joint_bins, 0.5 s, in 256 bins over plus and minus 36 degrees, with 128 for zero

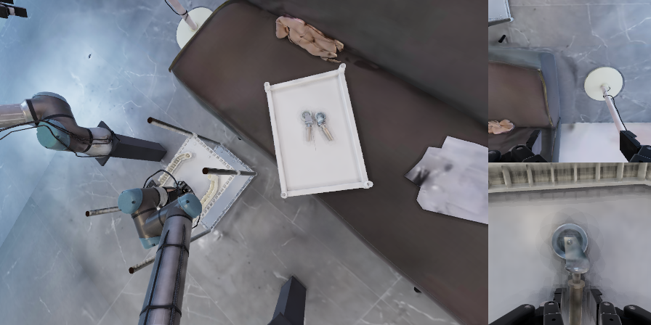R joints 159 -50 95 -135 -91 -198, 113 76 47, 2 -1 -100, 100 -6 2, 34. L joints 73 -126 111 -102 -82 -16, 372 637 522, 47 0 -88, -2 100 -1, 88. Camera 515 -282 875, -15 28 -95, 62 -72 -31

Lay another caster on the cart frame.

124 115 119 151 129 137 118 128 128 128 128 128 128 255
